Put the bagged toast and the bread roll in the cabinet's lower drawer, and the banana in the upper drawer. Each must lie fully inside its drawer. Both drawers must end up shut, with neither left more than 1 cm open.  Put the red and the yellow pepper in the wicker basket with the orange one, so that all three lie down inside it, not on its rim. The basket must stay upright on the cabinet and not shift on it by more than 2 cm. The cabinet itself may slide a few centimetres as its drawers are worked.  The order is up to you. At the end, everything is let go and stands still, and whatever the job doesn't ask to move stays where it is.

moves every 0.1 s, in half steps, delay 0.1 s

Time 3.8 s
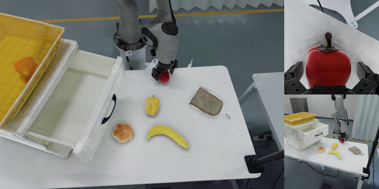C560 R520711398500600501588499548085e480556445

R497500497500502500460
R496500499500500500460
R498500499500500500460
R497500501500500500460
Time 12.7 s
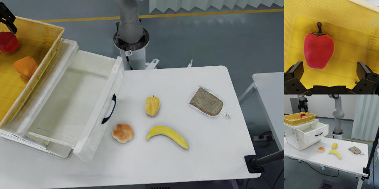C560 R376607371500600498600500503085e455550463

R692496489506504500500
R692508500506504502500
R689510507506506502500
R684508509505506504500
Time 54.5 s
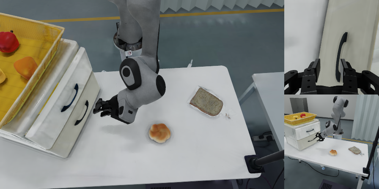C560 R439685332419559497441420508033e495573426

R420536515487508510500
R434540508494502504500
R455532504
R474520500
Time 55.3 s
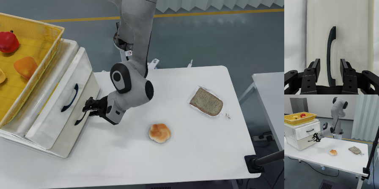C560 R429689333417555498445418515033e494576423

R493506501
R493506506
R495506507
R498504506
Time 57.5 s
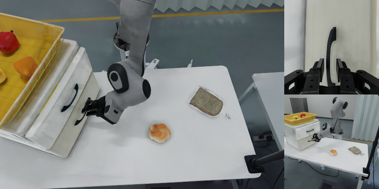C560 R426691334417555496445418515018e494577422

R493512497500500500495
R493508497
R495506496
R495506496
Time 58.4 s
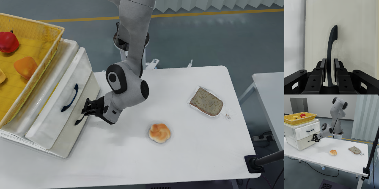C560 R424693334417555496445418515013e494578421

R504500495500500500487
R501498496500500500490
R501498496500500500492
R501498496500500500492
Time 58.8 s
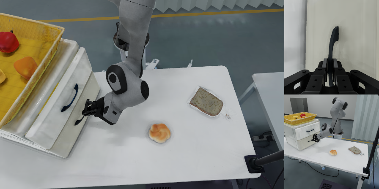C560 R425693334417555496445418515008e494578421

R501498496500500500492
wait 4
R509492495
R518488492
R530484489
R545482484
R567482479
R581482475
R591482472
R596484472
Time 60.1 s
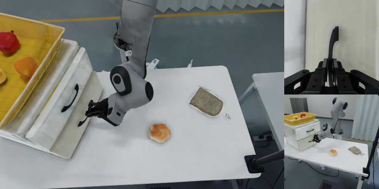C560 R431693332417555496445418515008e495578421

R595484473
R594484475
R592484475
R591484476
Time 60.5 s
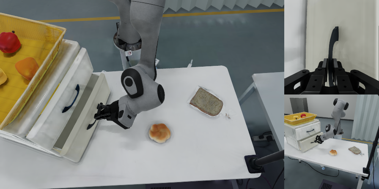C560 R442693329417555495445418515008e498580421

R591484476
R593486479
R593486479
R593486479
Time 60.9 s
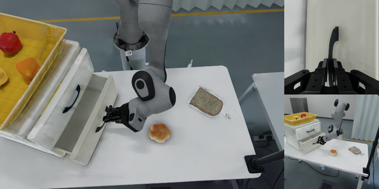C560 R452693325417555495445418516008e501583421

R593486479
R594486480
R594486480
R594486480
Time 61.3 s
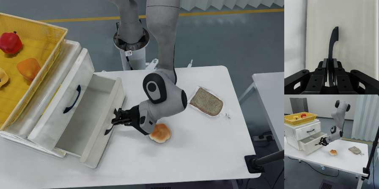C560 R462693322417555495445418516008e504586420

R594488482
R594488482
R594488482
R595488482
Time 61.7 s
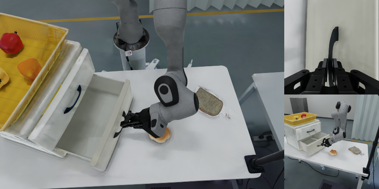C560 R473693319416555495445418516008e507590419

R590490485
R586490485
R578492488
R573494491
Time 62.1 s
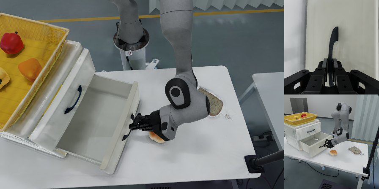C560 R482693317416554495446418516008e510594418

R568496493
R563496493
R558498495
R550498499
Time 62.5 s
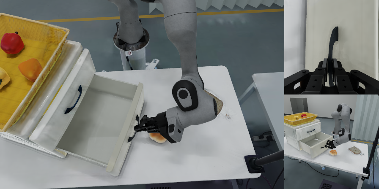C560 R486693315416554495446417516008e512597418

R548498500
R548500500
R552500499
R554502500
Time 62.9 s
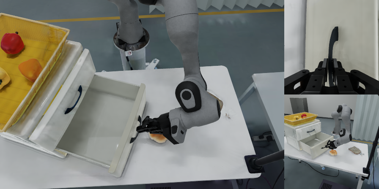C560 R488693314416553496447417516008e512600417

R549502500
R544502503502502494525
R540502503502502494525
R536502506502500494523
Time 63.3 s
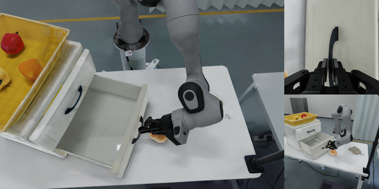C560 R492693313416554495446417516018e513601417

R525498508503502497515
R517498511504502500506
R509496510
R503496508e496498499
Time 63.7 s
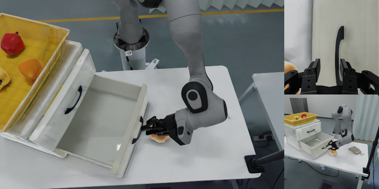C560 R495694314417555496445418516033e514602417

R500496504
hold
R496498499
R495498496
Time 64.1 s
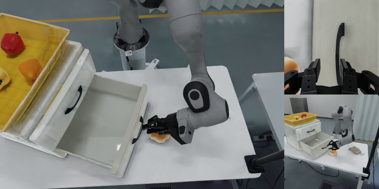C560 R495693315417555497445418515033e514602417

R495498496
R497496497
hold
hold
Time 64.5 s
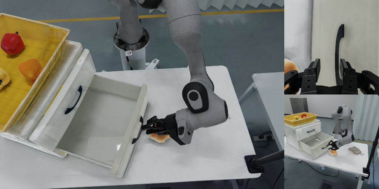C560 R495693314416555497445418515033e513602416

hold
hold
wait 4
R528484505501500498500
R555468507501498496500
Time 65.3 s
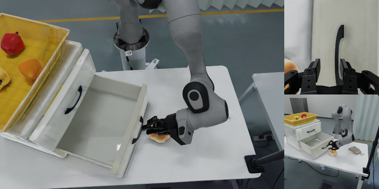C560 R495693314416555497445418515033e513602417

R597466522512490486540
R627468534523482475540
R644482549534476464540
R647494559539470456540
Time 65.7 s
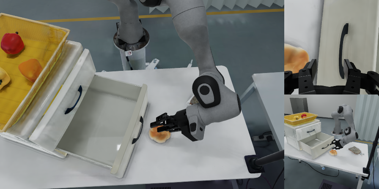C560 R511688317422562495437422504053e514599419

R643502562541466452532
R638508564541462452524
R634514565538458448515
R632518564536456448507
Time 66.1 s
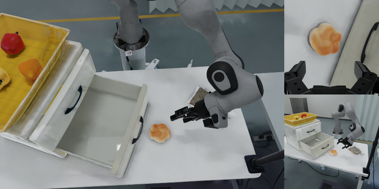C560 R534687325439579496424440477085e514592422

R631518566534454449500
R633516566530452447500
R635516567527450448500
R635514567524450447500
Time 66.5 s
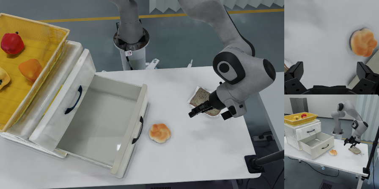C560 R556688333461592497421465450085e512587424

R632514568521448448500
R632514568516448448500
R623514565513450451500
R618512560510452454500
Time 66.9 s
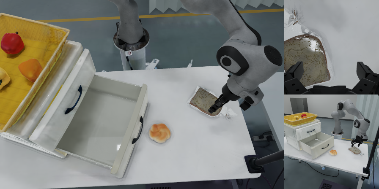C560 R578688342486599498432489427085e510584425

R575512543507468466500
R536512528504482480500
R506512513503494488500
R495512507503498493500
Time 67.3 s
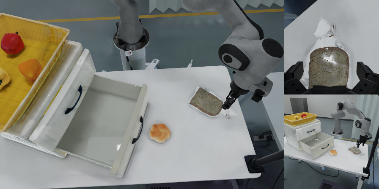C560 R588689347497600499443497418085e509583425

R493510506503500493500
R497510507502500494500
R497508507
R500506506
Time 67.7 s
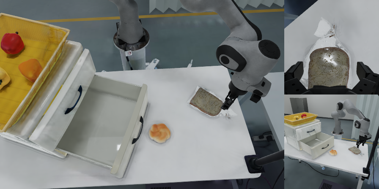C560 R587690347499600500443500418085e509582425

R500502504
hold
hold
hold
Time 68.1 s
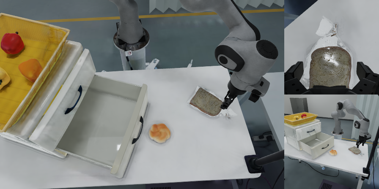C560 R587690348500600500443500418085e508582425

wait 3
R507530492
R516558487
R523590481500502500500
R532612474
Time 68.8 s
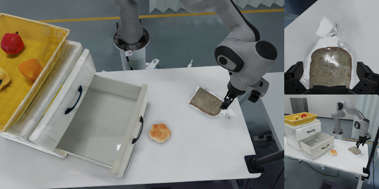C560 R588694348500600501443501418085e509584424

R531610471
R529600471
R523582470
R518566473495502502500
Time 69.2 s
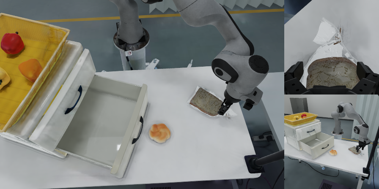C560 R590708348501600503442503418085e512592421

R515544474495502502500
R514526476494502504500
R512514477494500504500
R511510478492500503500
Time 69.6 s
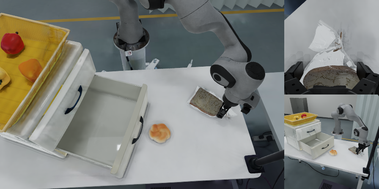C560 R591712347502600503442503419085e513596419

R509510482494500504460
R507512481494500504460
R508510486494502504460
R506508490497502503460
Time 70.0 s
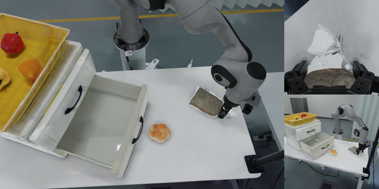C560 R591713345501600500443501418064e514597419

R502506494499502502460
R501502496500502500460
R496498499502502501460
R494500500502502501460
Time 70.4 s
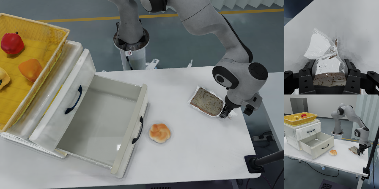C560 R592714344501600499442500419044e515599419

R495500502502500501460
R497500503502500501460
R497500503
R497500503
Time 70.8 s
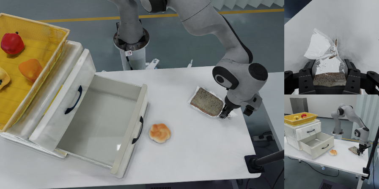C560 R592714344500600500442500419044e515599419

R497500503
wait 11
R493462501
R485426500500502500490
R449396492500512500490
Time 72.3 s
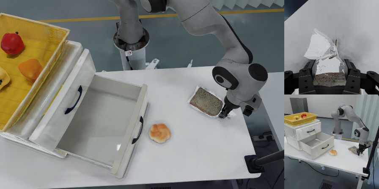C560 R591712344499600500441500419043e513596419

R415374487499522497490
R376374487499534497490
R348382491501540498490
R336394494501544498490
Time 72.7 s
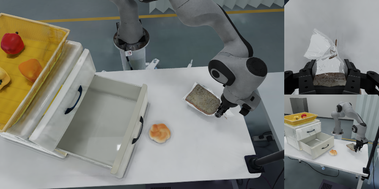C560 R577696338500600500432500427043e506586421

R333400497501544498490
R337404499498544499490
R338404500498546499490
R341406498498546499490
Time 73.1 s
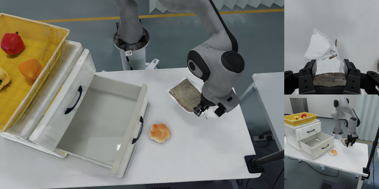C560 R551684333499600500418499443043e494573426

R342410497499546497490
R340418491499546497490
R338428489499546497490
R337442486497548497490
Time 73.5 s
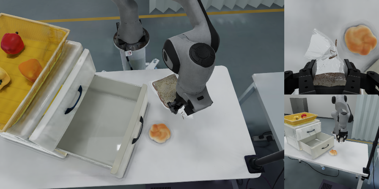C560 R525672329498600501407499463043e485565432

R338452484497548497490
R339466483497546497490
R340474481497546497490
R338482478497546497490
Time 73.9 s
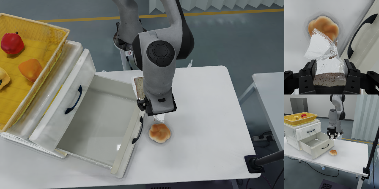C560 R497668325498600501401498485043e478562434

R340488474497546497490
R341490472498546495490
R343490467498546495490
R347500462497544497490
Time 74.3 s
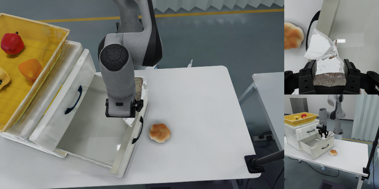C560 R470667323499600501400499507043e472562433

R353510454496542499490
R392550459498534499490
R429584463498526499490
R471610469497516501490
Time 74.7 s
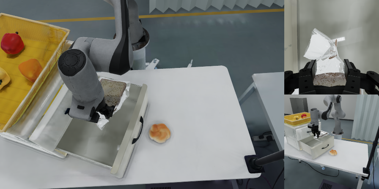C560 R447675321499600503403498525043e467566428

R497622471495508502490
R506620474494506504490
R506614481494504504490
R499596491493504501490e494536467
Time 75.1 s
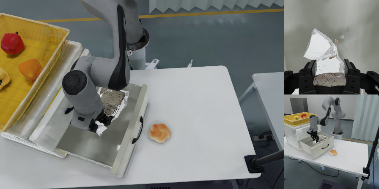C560 R446692320497600504404496527043e466572422

R493582497493504501490e491528475
R488566502491504501490
R484556502491502501490
R489548500491502501490
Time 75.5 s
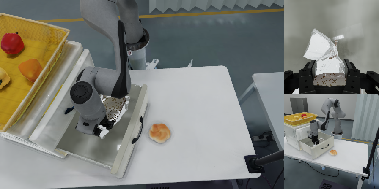C560 R444705323497600504404496528043e465577417

R495542496493500501490
R500526489493500501490
R502510484493498501490
R503500482491498501525
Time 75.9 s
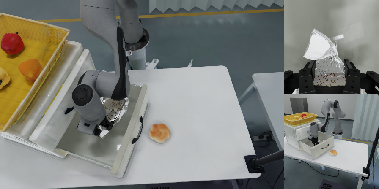C560 R444711325497600505404496529043e464579416

R502492479490498503525
R501492481491498501525
R502494484493498501519
R501494487495500502510
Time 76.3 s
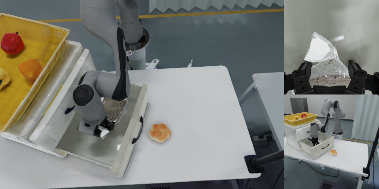C560 R444711323497600502404496528067e464580416

R501496492
R500496496
hold
hold
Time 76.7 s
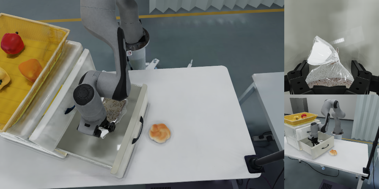C560 R444710322497600501404496528068e464580416

hold
hold
hold
hold
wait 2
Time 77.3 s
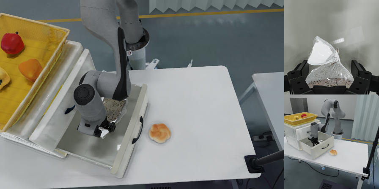C560 R444710322496600501404496528068e464580416

hold
hold
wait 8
R504472501
R506444500
